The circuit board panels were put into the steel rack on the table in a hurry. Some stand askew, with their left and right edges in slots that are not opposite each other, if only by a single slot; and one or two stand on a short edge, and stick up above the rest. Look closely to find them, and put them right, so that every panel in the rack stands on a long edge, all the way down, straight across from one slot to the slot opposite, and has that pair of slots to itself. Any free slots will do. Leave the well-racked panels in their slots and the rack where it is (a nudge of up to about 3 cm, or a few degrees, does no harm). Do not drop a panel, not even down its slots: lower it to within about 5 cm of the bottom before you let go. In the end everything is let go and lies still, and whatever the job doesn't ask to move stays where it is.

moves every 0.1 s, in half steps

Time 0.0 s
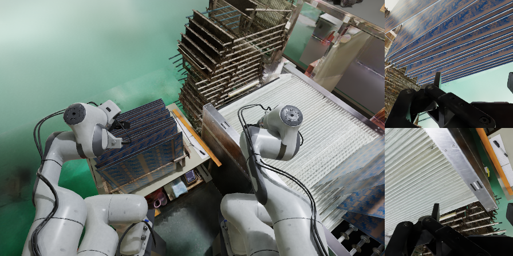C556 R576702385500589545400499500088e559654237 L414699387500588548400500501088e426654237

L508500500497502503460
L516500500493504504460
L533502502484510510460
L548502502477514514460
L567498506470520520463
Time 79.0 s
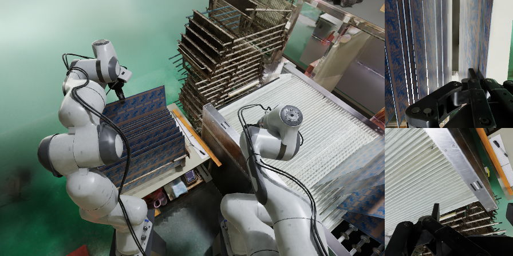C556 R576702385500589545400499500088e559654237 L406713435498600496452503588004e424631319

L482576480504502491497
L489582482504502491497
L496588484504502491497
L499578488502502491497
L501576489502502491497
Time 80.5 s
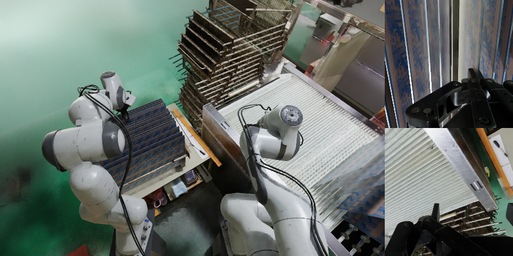C556 R576702385500589545400499500088e559654237 L404748431500600499452501588004e424632325

L505520495500500494497
L505516495500500494497
L505516495500500494497
L507516494500500494497
L507520494500500494497
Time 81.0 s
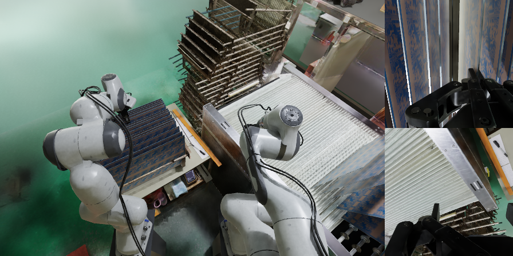C556 R576702385500589545400499500088e559654237 L404751431500600499452501588004e424633326

L507516494500502494497
L507512496500502494514
L507506496500502494510
L507502496500500492509
L509504494498500492500
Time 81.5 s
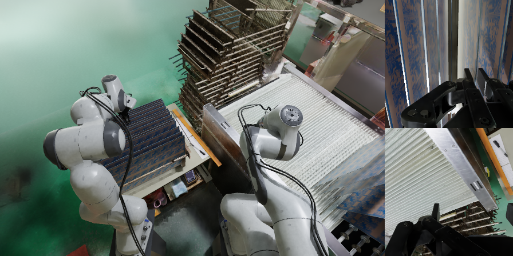C556 R576702385500589545400499500088e559654237 L404752431500600500452500588014e424633326

L508506492498500492500
L504506493
L502506491
L500506492
L500506492
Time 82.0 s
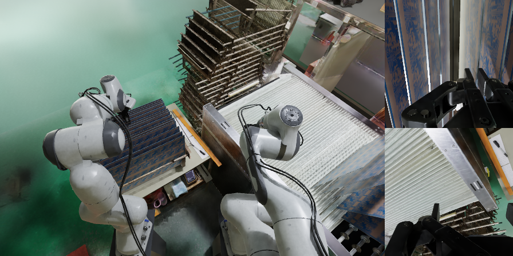C556 R576702385500589545400499500088e559654237 L405752431503600500452501588014e423633326

L500504494
L501502496
hold
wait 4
L500486500
L500472500
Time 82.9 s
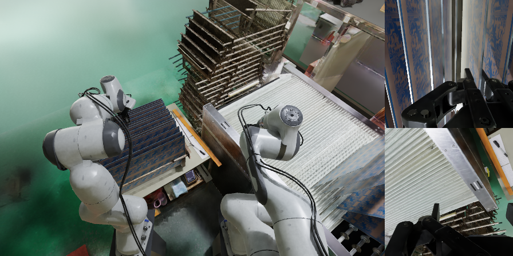C556 R576702385500589545400499500088e559654237 L405753430503600499452502588014e423633325

L499448502
L499424502
L497406503
L496396501
L494384501501500504540
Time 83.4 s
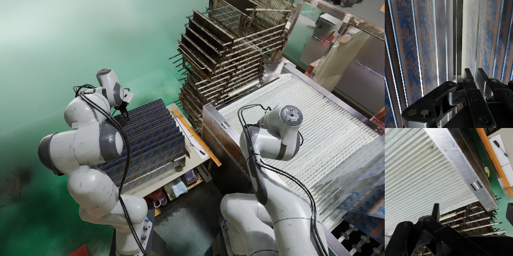C556 R576702385500589545400499500088e559654237 L406740430505600499453503588015e423631321

L490374501500500506540
L488376501500498506540
L488382503500496506540
L488408503500496506540
L488432503500496506540
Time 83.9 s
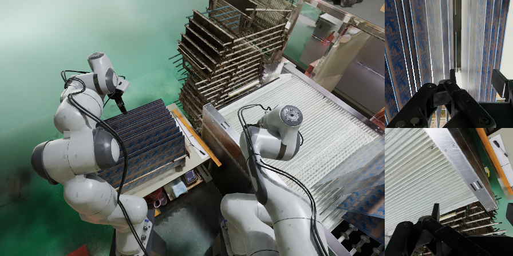C556 R576702385500589545400499500088e559654237 L407720430506600500454503589058e423629314

L488462503500496506535
L489480505498496507526
L489492505498496507517
L489494505498496507508
L489494505500494508500
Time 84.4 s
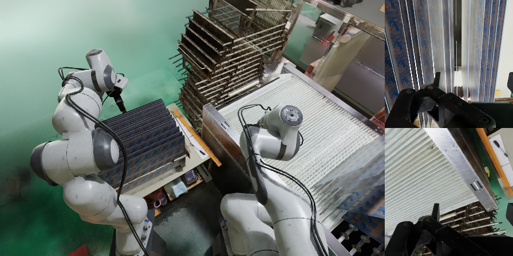C556 R576702385500589545400499500088e559654237 L406717430506600499454503589088e423629313

L489494507500494508500
L491494506500496506500
L495496505
L497500505
L499502502
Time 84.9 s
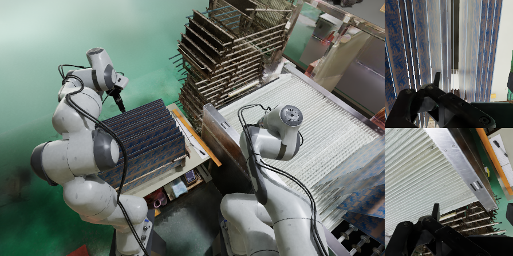C556 R576702385500589545400499500088e559654237 L405716430503600500452502588088e423629313

L500504502
hold
hold
hold
hold
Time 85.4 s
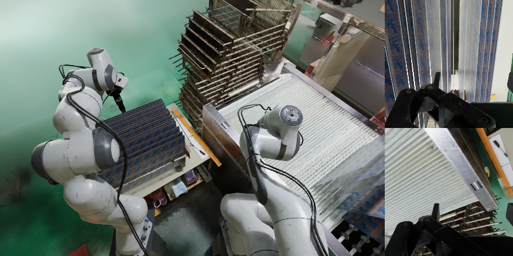C556 R576702385500589545400499500088e559654237 L405716431502600499452502588088e423629314

hold
hold
hold
hold
hold
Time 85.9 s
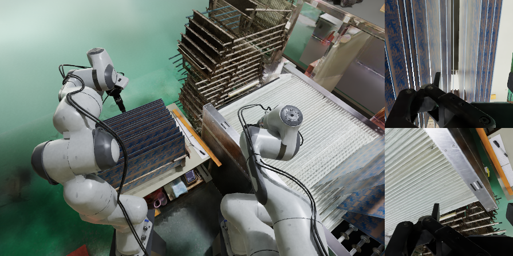C556 R576702385500589545400499500088e559654237 L405716431502600499452502588088e423629314

hold
hold
hold
hold
hold
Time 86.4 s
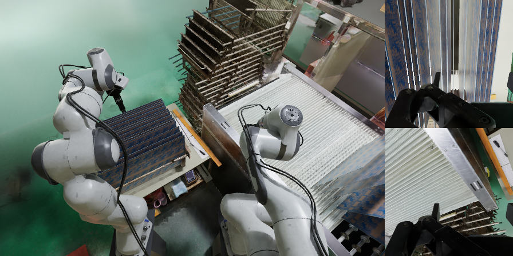C556 R576702385500589545400499500088e559654237 L405716431502600499452502588088e423629314

done
